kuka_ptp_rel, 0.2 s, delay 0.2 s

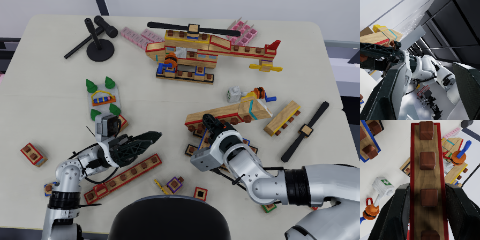R joints -81 -70 95 -50 -35 54 33, 314 -76 147, 78 30 -55, 26 64 72, 31. L joints -17 33 4 -6 -92 56 -50, 238 54 219, 17 -86 47, -61 28 74, 49. Camera 63 -5 700, 42 1 -91, 1 -100 0

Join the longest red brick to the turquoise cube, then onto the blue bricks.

R: PTP_REL {A1 2.81, A2 -0.10, A3 -7.89, A4 0.30, A5 9.44, A6 0.63, A7 -0.35}
R: GRIP(0.0)
L: GRIP(49.4)
